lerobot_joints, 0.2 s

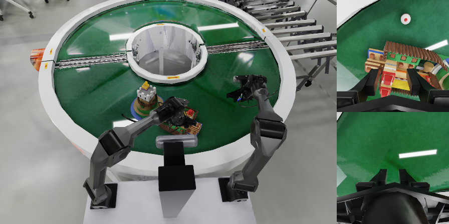R joints -14 106 -88 2 60 -12, 417 -388 145, 30 -5 -95, 2 100 -5, 23. L joints -54 115 -103 2 69 -34, 278 -61 140, 19 -17 -97, 36 93 -9, 48. Camera -181 28 920, 57 -4 -82, -5 -100 1
{"right_j1.pos": -14.0, "right_j2.pos": 106.2, "right_j3.pos": -87.8, "right_j4.pos": 1.8, "right_j5.pos": 60.5, "right_j6.pos": -12.4, "right_grip.pos": 27, "left_j1.pos": -54.1, "left_j2.pos": 114.6, "left_j3.pos": -102.7, "left_j4.pos": 2.5, "left_j5.pos": 68.8, "left_j6.pos": -33.9, "left_grip.pos": 56}

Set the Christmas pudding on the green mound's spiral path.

{"right_j1.pos": -14.0, "right_j2.pos": 106.2, "right_j3.pos": -87.8, "right_j4.pos": 1.8, "right_j5.pos": 60.5, "right_j6.pos": -12.4, "right_grip.pos": 27, "left_j1.pos": -54.5, "left_j2.pos": 113.3, "left_j3.pos": -94.3, "left_j4.pos": -0.3, "left_j5.pos": 69.3, "left_j6.pos": -38.3, "left_grip.pos": 55}
